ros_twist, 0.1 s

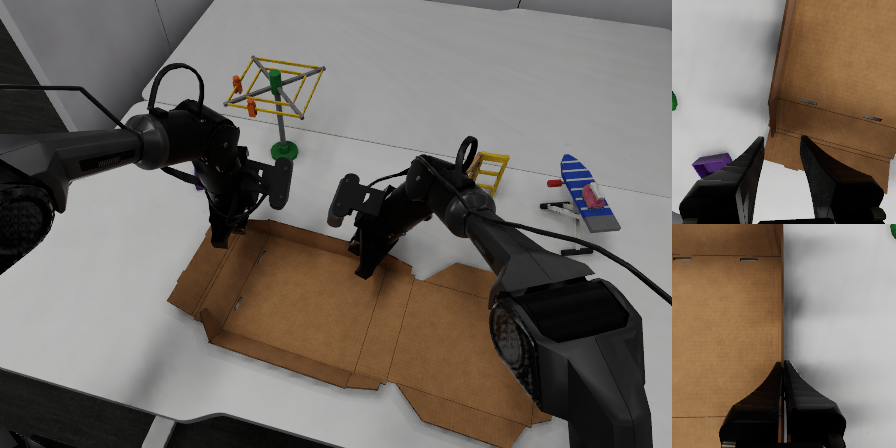R 428 15 40, 4 44 -89, 100 -7 1, 2. L 413 203 78, 17 4 -98, -98 -14 -18, 39. Camera 5 -61 689, 57 15 -81, 25 -97 0

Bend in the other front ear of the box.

right_twist: {linear: {x: 0.000, y: 0.000, z: 0.000}, angular: {x: 0.00, y: 0.00, z: 0.00}}
right_gripper: {position: 0.000}
left_twist: {linear: {x: 0.015, y: -0.009, z: -0.107}, angular: {x: 0.00, y: 0.00, z: 0.00}}
left_gripper: {position: 0.039}
